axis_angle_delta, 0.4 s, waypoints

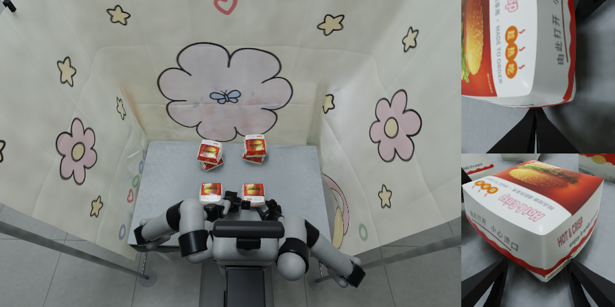R 285 -113 25, 71 59 -39, 64 -77 -2, 59. L 313 2 32, 44 -52 -73, -85 4 -53, 0. Camera -169 44 1326, 51 1 -86, 2 -100 0

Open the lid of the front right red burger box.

right position: 0.2 0.2 0.2; rotation: 0.12 0.05 -0.99 2.6; gripper: 5.9
left position: -0.1 -0.3 0.1; rotation: -0.39 0.68 -0.62 0.9; gripper: 0.1
